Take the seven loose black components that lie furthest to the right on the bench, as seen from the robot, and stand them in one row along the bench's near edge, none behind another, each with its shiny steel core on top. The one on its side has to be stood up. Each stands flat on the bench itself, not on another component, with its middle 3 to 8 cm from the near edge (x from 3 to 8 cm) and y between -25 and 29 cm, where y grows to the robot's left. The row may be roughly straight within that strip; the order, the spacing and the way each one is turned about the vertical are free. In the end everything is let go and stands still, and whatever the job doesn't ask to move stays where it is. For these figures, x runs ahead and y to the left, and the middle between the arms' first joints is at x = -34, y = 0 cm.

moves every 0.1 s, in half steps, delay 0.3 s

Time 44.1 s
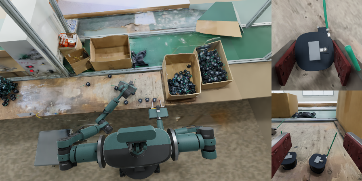C566 R535788353492509599600501508058e614782287 L483810398526585545587500450034e428766303

L501470490
L502442480
L505432462
L505432446
L503464464
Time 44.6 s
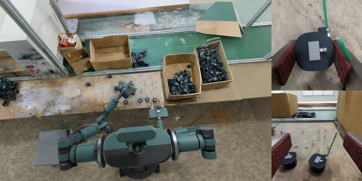C566 R535788353492509599600501508058e614782287 L483804396526585546587500450034e429766302

L503492490
hold
hold
hold
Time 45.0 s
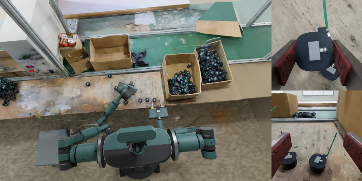C566 R535788353492509599600501508058e614782287 L484794389526585546586500450034e431768299

L499508484e497510488
L501522444502498504490e491536461
L505536396e488558429
L512540363e486566404
L514532363498502498490e488556405
L513518403e492536433
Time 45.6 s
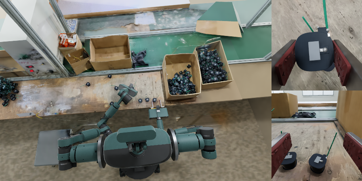C566 R535788353492509599600501508058e614782287 L484798378524585547587502451034e429773292

L504508458e496514472
L501502492
hold
hold
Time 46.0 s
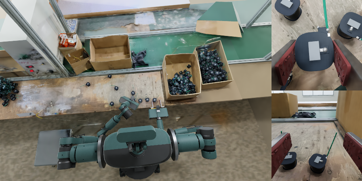C566 R535788353492509599600501508058e614782287 L487802358525585546587501450034e427781279

hold
L500524500498498498490
L500548500
L500538498
L500516498e516502473
L500504500500500498525e518500477
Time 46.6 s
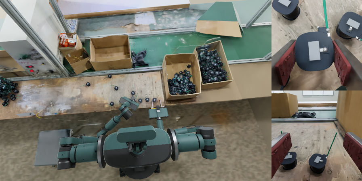C566 R535788353492509599600501508058e614782287 L487808358526585546587500451034e428782276

L502502498500500498525
L500500498500500500516
hold
hold
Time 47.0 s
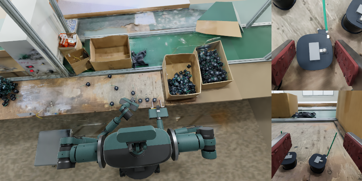C566 R535788353492509599600501508058e614782287 L487809358526585546587500451058e428783274

hold
L498466496
L493432489
L497426512
L499436534e542468530
L500464524e531478515
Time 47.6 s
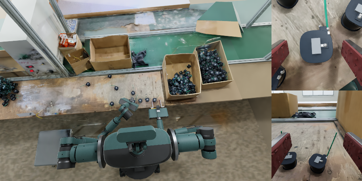C566 R535788353492509599600501508058e614782287 L486802357526585546587500451058e430781275

L501488506
hold
hold
hold
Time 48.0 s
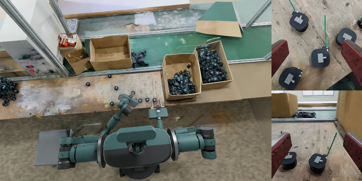C566 R535788353492509599600501508058e614782287 L486793361526585547587500451058e434778280

L498516526500506502500e486498519
L489540579502516502500e463492555
L480540593502514500500e456488562
L484516549e477492534
L495500512
hold
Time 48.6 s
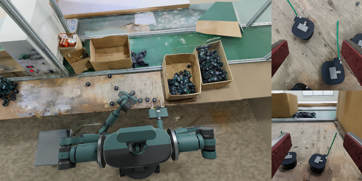C566 R535788353492509599600501508058e614782287 L483801374529585544583501445058e431777285

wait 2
L509514511
L516530520
L516534520
L512534519
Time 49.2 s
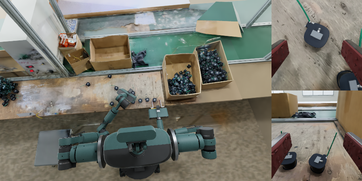C566 R535788353492509599600501508058e614782287 L484803376529585544583501444058e429776288

L509524513500502500494
L505514507500500500494
L502506504500500500460
L500502502500500500460
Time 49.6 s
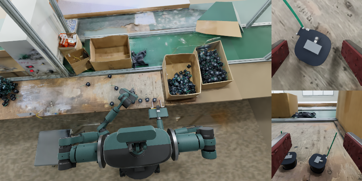C566 R535788353492509599600501508058e614782287 L487809379529585544583501444056e429775289

L500498500500500500473
L500500500500500500477
L500500500500500500477
L500500500500500500477
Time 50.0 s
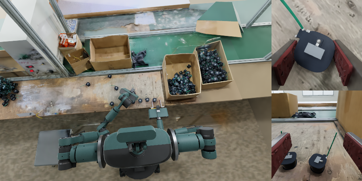C566 R535788353492509599600501508058e614782287 L487809379529585544583501444036e429775290

L492470495
L483442488
L470432479
L457432468
L474460480
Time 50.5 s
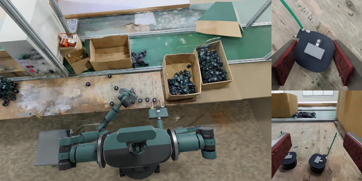C566 R535788353492509599600501508058e614782287 L484802377529585544583500444036e429775290

L492492495
hold
hold
L489506493e493506493
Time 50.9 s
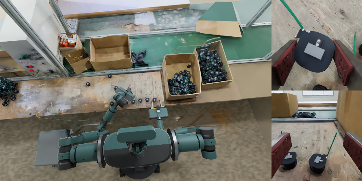C566 R535788353492509599600501508058e614782287 L480794374530585544583500444036e427776289

L458518474e472524475
L422528451500498500490e450542453
L401536433e433550436
L400532423e430546430
L416524428e439534436
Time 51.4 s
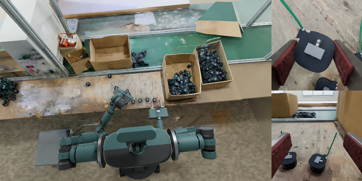C566 R535788353492509599600501508058e614782287 L471797369530584545583500444036e422780284

L448514451e461520458
L480506480e485506485
L496502496
hold
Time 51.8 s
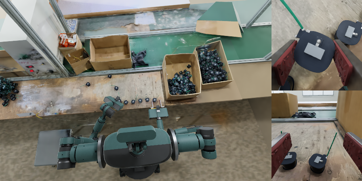C566 R535788353492509599600501508058e614782287 L454802355529585544583501445036e411788273

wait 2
L500524500
L500548502498502500490
L500538498
L500516500
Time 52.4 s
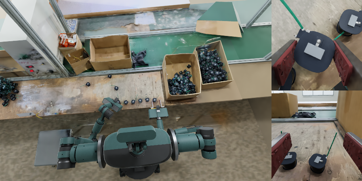C566 R535788353492509599600501508058e614782287 L454805356530584544583500444036e409788270

L500506500500500500523
L500502500500500500523
L500500500500500500515
hold
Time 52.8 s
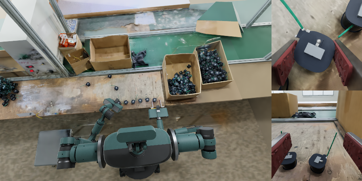C566 R535788353492509599600501508058e614782287 L454809355530585543583500443051e408789268

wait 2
L497466494
L493432489
L487416469
L479414444
